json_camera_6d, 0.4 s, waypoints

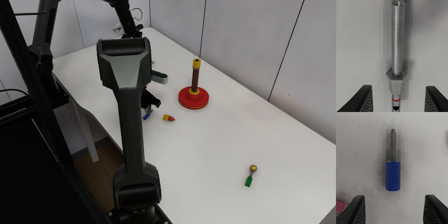R -88 -15 940, 14 55 83, 86 34 -37, 40. L -143 -292 1230, 28 78 56, 46 -62 64, 36. Camera 702, 0 -72 -69
{"right": {"position": [-0.088, -0.015, 0.940], "rotation": [0.486, -0.765, 0.422, 0.862, 0.342, -0.373], "gripper": 0.040}, "left": {"position": [-0.143, -0.292, 1.230], "rotation": [-0.845, -0.080, 0.530, 0.458, -0.619, 0.638], "gripper": 0.036}}

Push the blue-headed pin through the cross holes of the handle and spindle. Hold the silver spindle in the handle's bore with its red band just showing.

{"right": {"position": [-0.084, 0.010, 0.971], "rotation": [0.494, -0.762, 0.419, 0.858, 0.347, -0.379], "gripper": 0.034}, "left": {"position": [-0.136, -0.261, 1.253], "rotation": [-0.841, -0.084, 0.534, 0.465, -0.616, 0.636], "gripper": 0.030}}
